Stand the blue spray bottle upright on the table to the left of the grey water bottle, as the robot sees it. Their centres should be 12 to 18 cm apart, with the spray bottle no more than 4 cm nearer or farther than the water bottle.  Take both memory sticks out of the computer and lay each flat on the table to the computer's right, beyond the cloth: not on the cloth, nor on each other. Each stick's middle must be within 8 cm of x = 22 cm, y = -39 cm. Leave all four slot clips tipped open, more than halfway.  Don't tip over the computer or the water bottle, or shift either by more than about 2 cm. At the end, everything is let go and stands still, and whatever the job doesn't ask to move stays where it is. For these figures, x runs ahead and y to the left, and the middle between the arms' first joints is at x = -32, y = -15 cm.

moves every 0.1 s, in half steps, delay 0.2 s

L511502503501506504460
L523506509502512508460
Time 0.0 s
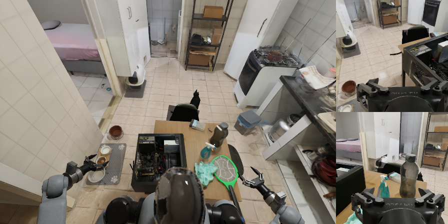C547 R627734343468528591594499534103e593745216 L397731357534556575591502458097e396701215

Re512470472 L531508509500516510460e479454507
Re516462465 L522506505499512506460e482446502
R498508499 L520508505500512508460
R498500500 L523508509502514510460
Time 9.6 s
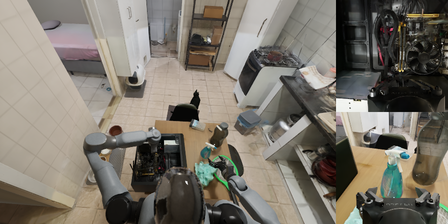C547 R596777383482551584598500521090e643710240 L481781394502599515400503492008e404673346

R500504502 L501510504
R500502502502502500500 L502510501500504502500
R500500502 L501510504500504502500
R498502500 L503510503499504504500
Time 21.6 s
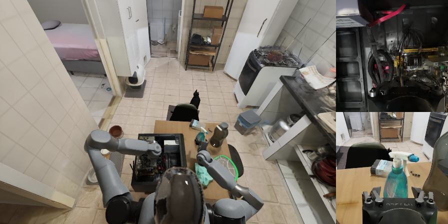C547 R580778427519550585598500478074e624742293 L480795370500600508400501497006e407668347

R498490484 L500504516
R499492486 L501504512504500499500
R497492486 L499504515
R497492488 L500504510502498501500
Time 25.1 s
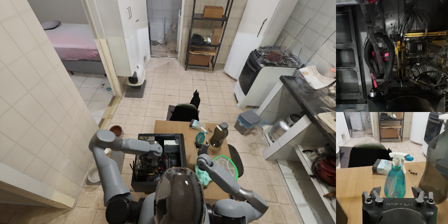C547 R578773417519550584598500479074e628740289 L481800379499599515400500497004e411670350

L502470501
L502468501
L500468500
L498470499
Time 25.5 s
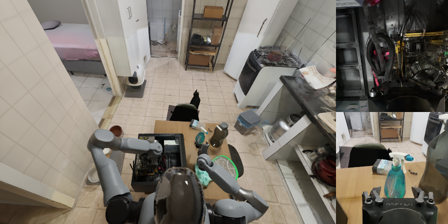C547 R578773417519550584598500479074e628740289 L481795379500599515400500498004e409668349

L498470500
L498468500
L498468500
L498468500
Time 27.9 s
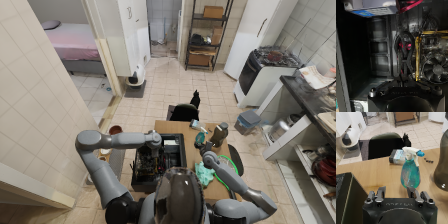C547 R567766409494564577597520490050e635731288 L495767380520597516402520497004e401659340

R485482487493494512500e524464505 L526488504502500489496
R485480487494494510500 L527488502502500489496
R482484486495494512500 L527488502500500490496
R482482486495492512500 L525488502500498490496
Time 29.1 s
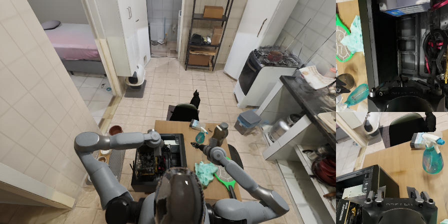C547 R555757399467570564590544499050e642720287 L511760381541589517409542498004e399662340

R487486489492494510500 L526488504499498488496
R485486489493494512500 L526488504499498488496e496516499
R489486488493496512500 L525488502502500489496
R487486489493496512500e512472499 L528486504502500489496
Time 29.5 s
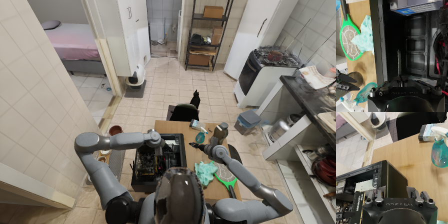C547 R550754396458570558586551501050e644716287 L516758381549586516413550497004e399664340

R487484489493494512500e513468501 L526486504502500489496
R489486488492494510500 L526488504500498490496
R489488488492496510500 L524488505500498490496
R493494496496498507500 L515492503501500494496
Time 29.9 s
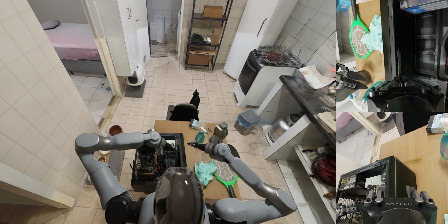C547 R547751393449569551581558502050e645713287 L522755382555582517417556498004e398666340

R495492497497498505500 L515494501501500494496
R492490494496498507500e507476502 L517492502500500492496
R492490494496498507500e509474502 L515492503501500494496
R497496495495498505500 L514492505501498494496
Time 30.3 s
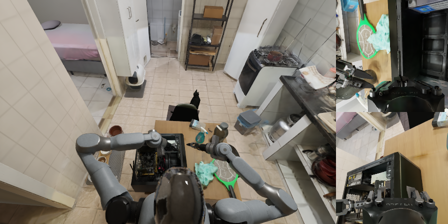C547 R543749391443567547577564503050e646711287 L526754382560578517421561498004e399667341

R492494494495498505500 L515492504501498494496
R495494495495498505500 L513494503501500496496
R495494497497498505500 L513494501501500496496
R498496499e507480502 L511494502
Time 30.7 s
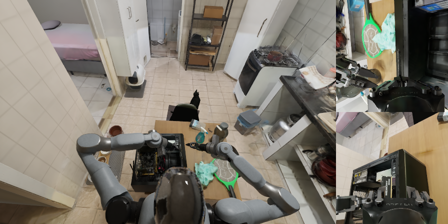C547 R542748389440567544575566502050e646708288 L529753382563576517423564498004e399668341

R498496499497500503500e507478502 L511494502501500496496
R500498498497500503500 L511494502
R500498500 L507496502499500496496
R500500498499500502500 L509494504
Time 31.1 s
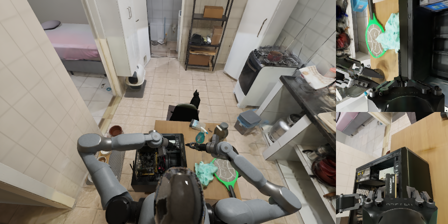C547 R541746388438565543573568502050e647706288 L531752382565574517425566498004e399669341

R500500498 L509496502501498496496
R500500498497498503500 L509494502
R500500498e505482503 L508496498499500496496
Re505478503 L508494500
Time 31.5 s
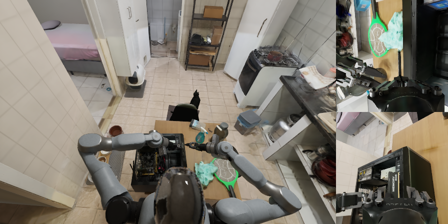C547 R540746388436565541572569503050e647705288 L533751383567572518427568498004e399669342

R502500501 L509496502499500496496
R500498500499500502500 L509494502
R500498498 L509496502501500496496
L506496501
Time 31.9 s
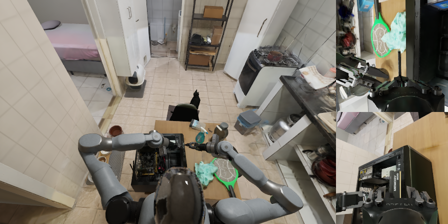C547 R539746387435564540571570503050e648704289 L534750383569571517429570498004e399670342

hold
hold
hold
hold
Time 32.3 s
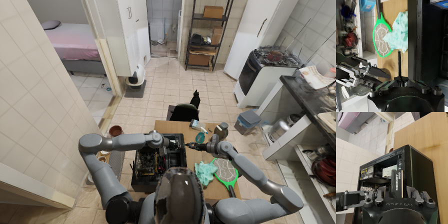C547 R540746387435564540571570503050e647704289 L535750383569570518429571498004e400670342

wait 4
R495506503
R489512507
R483516508498502500500
R483518506
R481518507
R483518506
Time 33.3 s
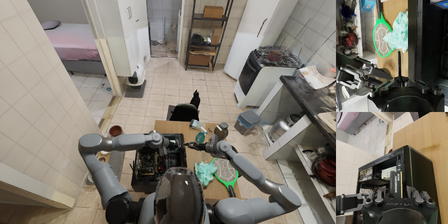C547 R538748389435564541571570501050e647705291 L535750383569570518429571498004e399670342

R483518506e495498520
R485518506498500500500e496496519
R491510504498500499469
R495504503500500500469
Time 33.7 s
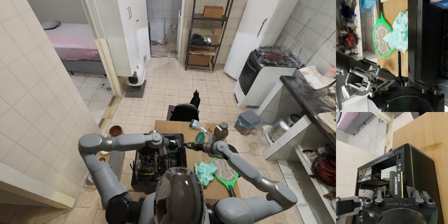C547 R535751390435565541571571500050e646706293 L535750383569570518429571498004e399670342

R496500501500500500478
R498502500500500500487
R498502500500500500487 L500500500500500500514
R498502500500500500487 L500500500500500500512
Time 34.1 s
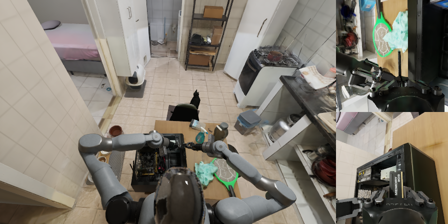C547 R534752391436565540571570500033e645706295 L535750383569570518429571498005e399670342

L500500500500500500510
Re501490504
R511500502501498496490e504484501 L492492500
R524498505501498494490 L484484500
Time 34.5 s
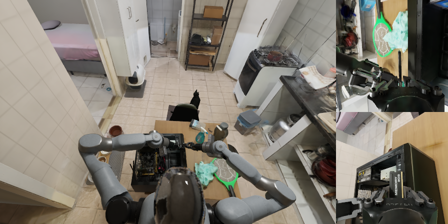C547 R534752391435565540571571500033e645706295 L535750383569570518429571498015e399670341

R531498509502498493490 L477482499
R533500508500496492490 L477484499499500502500
R533498508500496492490 L475492498499500506495
R531496511502498493490 L473496498502500508495
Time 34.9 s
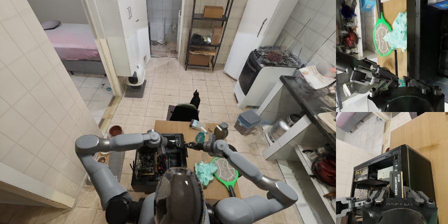C547 R539752391438568539574567502033e646704294 L531747383569570517429570498015e396669339

R531498509502498493490 L472506494500500508500
R531496509502498491490e506474499 L472516494498500509500
R531496511502498491490e506472501 L474518496498500511500
R531498509502498493490 L474518496500500510500
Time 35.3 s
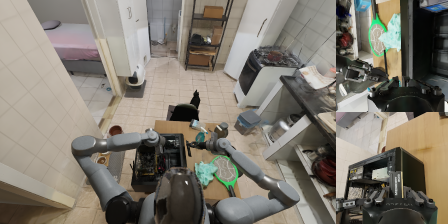C547 R545752393441571538578562505033e647701294 L525748382564575517424565498011e394667337

R533500508502498493490 L476516495500500510500
R532500507500498492490 L474520494498500511500
R531498509500498492490 L474518496500500510500
R531496509502496493490 L474518496500500510500
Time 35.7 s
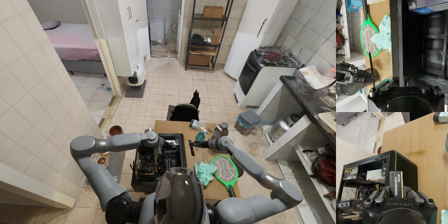C547 R550752394444574537581558507033e648697294 L521751382559579517420560498011e394667336

R535498508502496491490 L474518496500500510500
R537500508502498489490 L474518496498500511500
R535498508502498491490 L474518496499500513500
R532498507501498494490 L477518497500500510500
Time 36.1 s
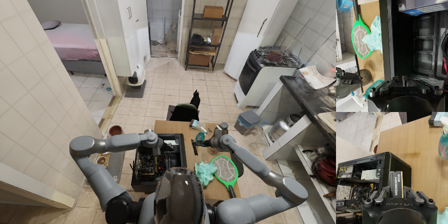C547 R556752395447576537584554509033e649687294 L515754381553583517416555497011e394666336

R535498508500498492490 L477518497500500510500
R533498510502498491490 L474520496498500511500
R531498509502496491490 L474516496500500510500
R531502507502496491490 L474518496500500510500
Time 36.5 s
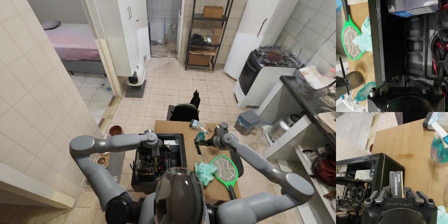C547 R562752397450579536586550511033e648677295 L511758380547587517412548497011e394665336

R533502508502498489490 L474518496500500510500
R531504507502498491490 L475518498500500510500
R529506507502496491490 L474518496499500513500
R529510507500496492490e490466511 L474518496499500513500
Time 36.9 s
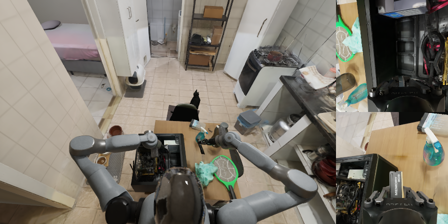C547 R568753398454581536589544514033e647670296 L506761379541590517409542497011e394664336

R527512510502496491490 L477518497500500510500
R527514510502498491490 L475518498500500510500
R522518507500498492490 L476518494500500510500
R518520508502496491490e487470515 L476518495500500510500
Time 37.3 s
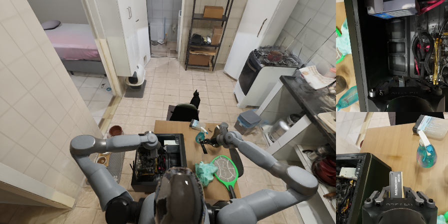C547 R573756400458583536591538517033e646665298 L501764378534593516406535497011e395664336

R516522508502496493490e486466518 L474518496498500511500
R518522506502498491490 L475518498498500511500
R518524506500498492490 L475518498500500510500
R512524505501498494490 L475518498501500512500
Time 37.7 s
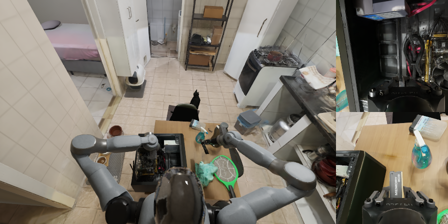C547 R576760401462585536592533519033e644661301 L496768377527595516404528497011e396663337

R509530504501498494490e483474523 L474518494501500512500
R507532502e479468526 L474516496500500510500
R509528504501498494490 L474518496498500511500
R510526506502498493490 L475518498498500511500
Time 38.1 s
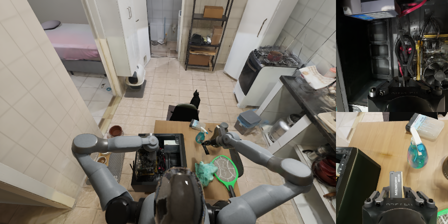C547 R578766402465587536593529521033e641659305 L490772376519597516402520497011e397663338

R505528505502498493490 L475518498500500510500
R505530503e479482526 L474520496500500510500
R505530503501498496490e476478528 L478524495498500511500
R509530502501496494490 L478524495498500511500
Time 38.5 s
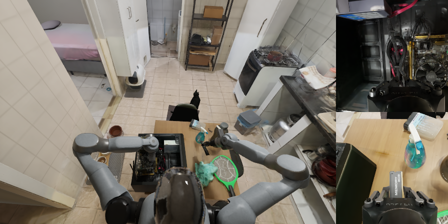C547 R578772403468587537594525523033e639657309 L486775376512598516401513497011e398663339

R507528504501498494490 L479526499500500508500
R507530502501498494490 L481526498500500508500e504514507
R507530502501498494490 L483528498500500508500
R507530502501498496490e483494523 L487528499499500506500
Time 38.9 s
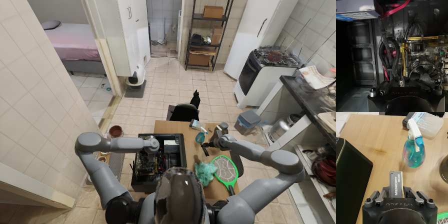C547 R579777404471588537595521525033e635656314 L482780375506599516400507497011e400664341

R507530504501498496490e481494525 L487528499
R507530502501498494490 L487530499499498504500
R505528503501498494490 L492532500501500504500
R507530502501498494490 L494532499501500504500
